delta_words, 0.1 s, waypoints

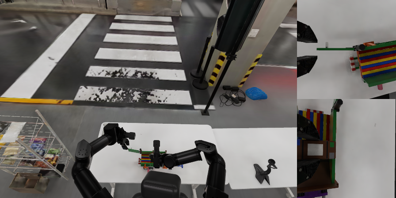R 96 1223 521, 2 87 48, 100 -1 -1, 40. L -143 1231 605, 25 97 -4, -19 1 -98, 27. Camera 1398, 2 72 69, 100 -3 0

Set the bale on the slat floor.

R left 4 down 11 away 1 tipaway 0 close 40 L right 0 tipnear 1 ccw 1 open 1
